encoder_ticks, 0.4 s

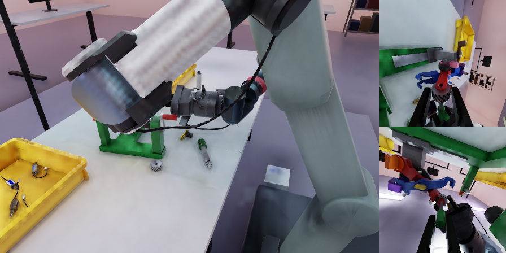R joints -14 -13 60 -89 -75 -57 5, 306 10 154, 98 19 1, -18 95 -27, 16. L joints -53 56 -52 -101 84 34 41, 376 28 158, 20 -73 -65, 10 -64 76, 36. Camera -87 676 538, 33 -77 -54, -92 -39 -1
1894,1900,2730,1038,1191,1399,2099,16,1442,2688,1461,898,3008,2439,2511,36

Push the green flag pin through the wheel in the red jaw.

1873,1896,2743,1044,1170,1383,2096,0,1443,2689,1461,897,3006,2439,2509,0
